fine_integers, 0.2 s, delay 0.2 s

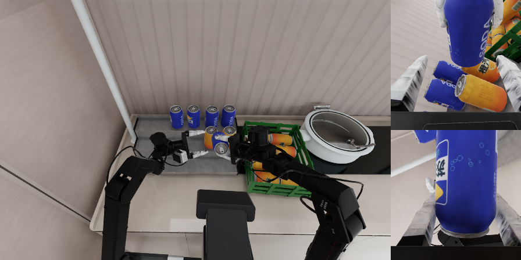R 385 -22 268, 48 78 -41, -45 -18 -88, 66. L 407 42 256, 19 -98 10, -41 -17 -90, 89. Camera -46 46 843, 66 4 -75, 6 -100 -1
38480,-2171,26797,-18170,8166,-1760,6610,40669,4182,25641,6293,-18842,21832,8928

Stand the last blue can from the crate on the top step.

38497,-2140,27618,-18048,7964,-1877,2539,40680,3948,25088,6520,-18786,21624,8974
